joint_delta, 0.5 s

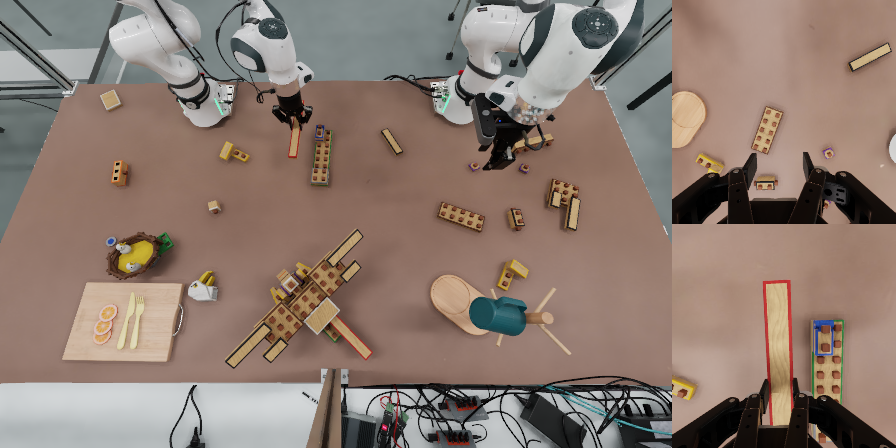R joints 27 -7 43 -152 7 148 -113, 154 -131 128, 1 1 -100, 6 100 1, 32. L joints -8 -25 -7 -144 -2 121 77, 402 428 288, 2 0 -100, -100 1 -2, 59. Camera 827 28 939, -34 -2 -94, 0 100 -2

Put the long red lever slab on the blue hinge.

R486509570528497478567469 L499538502526495500503501
